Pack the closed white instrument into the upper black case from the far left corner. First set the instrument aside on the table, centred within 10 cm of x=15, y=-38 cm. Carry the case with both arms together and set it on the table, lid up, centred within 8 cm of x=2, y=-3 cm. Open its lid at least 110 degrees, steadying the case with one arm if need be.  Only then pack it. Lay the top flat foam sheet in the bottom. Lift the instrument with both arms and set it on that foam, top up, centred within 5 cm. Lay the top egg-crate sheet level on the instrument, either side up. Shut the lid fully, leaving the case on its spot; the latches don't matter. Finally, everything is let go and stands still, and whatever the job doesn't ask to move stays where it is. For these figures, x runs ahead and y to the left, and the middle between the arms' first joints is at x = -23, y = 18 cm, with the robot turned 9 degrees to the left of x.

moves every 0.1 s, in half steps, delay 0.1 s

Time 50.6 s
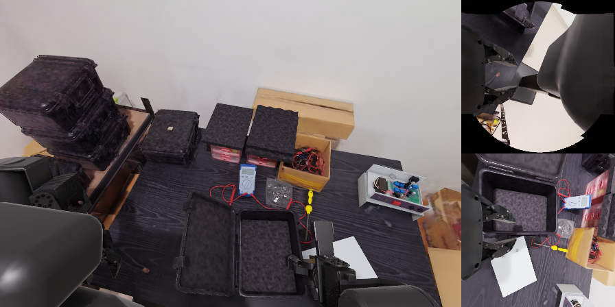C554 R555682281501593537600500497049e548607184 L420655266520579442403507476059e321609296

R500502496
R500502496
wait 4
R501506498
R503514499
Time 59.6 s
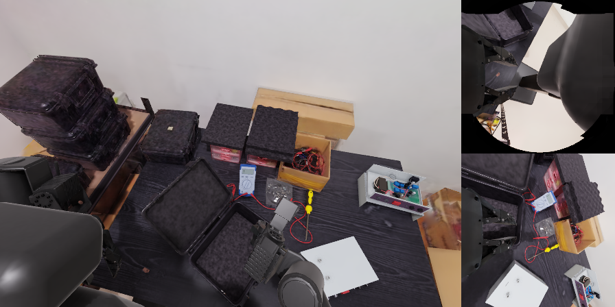C554 R534680309521585548583510445036e548627201 L420655267520579442403507476059e321609296

R559536578482502497500
R553548565476496501500
R553554556476490505500
R548554552477486508500
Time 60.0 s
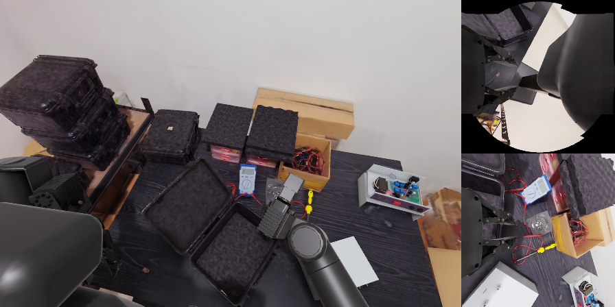C554 R544690321519592534584503446036e556623222 L420655267520579442403507476059e321609296

R545548544479486509500
R533542541483486510500
R522528531488490508500
R514516523494494504500
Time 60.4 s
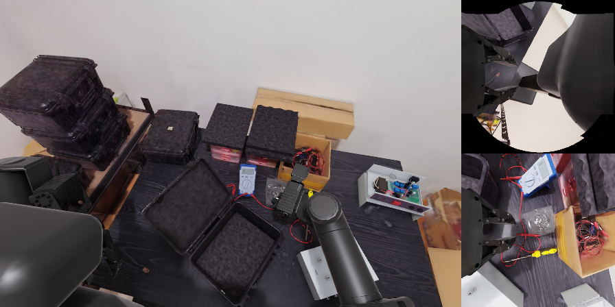C554 R551699327511597523589501454036e556625235 L420655267520579442403507476059e321609296

R505506513
R500504506
R497502503
hold
